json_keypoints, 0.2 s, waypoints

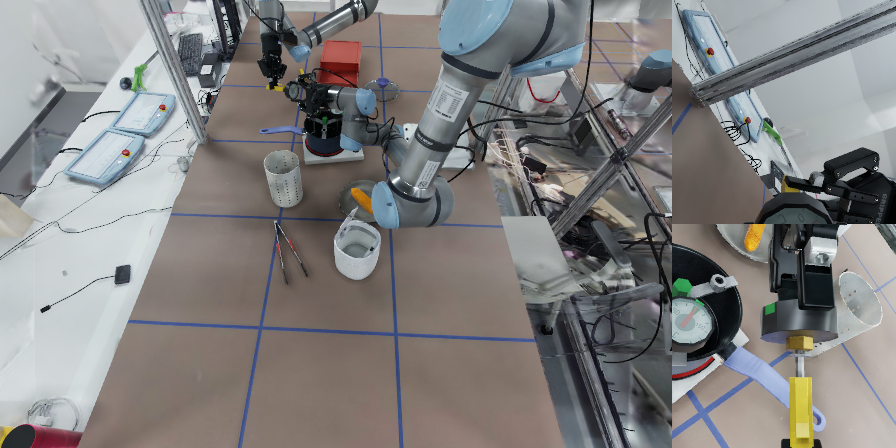R 651 -39 248, -5 67 -74, 54 64 55, 15. L 567 20 268, 84 -50 -23, 1 -41 91, 56. Camera 369 1119 1017, 3 -57 -82, -100 -4 0
{"right": {"points": [656.3, -119.6, 336.6, 641.4, -50.0, 238.4, 660.4, -27.6, 257.7]}, "left": {"points": [467.0, 79.4, 295.6, 567.6, 4.2, 303.0, 567.1, 35.2, 233.4]}}

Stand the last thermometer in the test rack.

{"right": {"points": [681.7, -136.8, 330.1, 671.3, -62.6, 235.8, 682.3, -49.7, 246.9]}, "left": {"points": [441.7, 93.3, 303.4, 542.0, 25.7, 293.0, 541.8, 40.6, 259.3]}}
